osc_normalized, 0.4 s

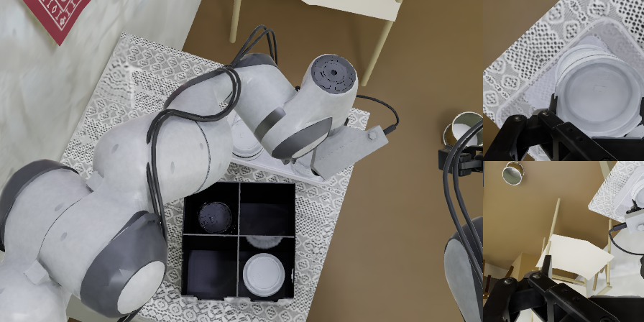R 351 -356 392, 48 0 -88, -3 100 -2, 88. L 473 -153 71, 0 0 -100, -46 89 0, 78. Camera 76 5 1221, 31 -2 -95, -5 -100 0

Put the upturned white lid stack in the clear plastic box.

[0.000, 0.000, 0.000, 0.000, 0.000, 0.000, -1.00, -0.003, -0.001, -0.061, 0.000, 0.000, 0.000, -0.41]
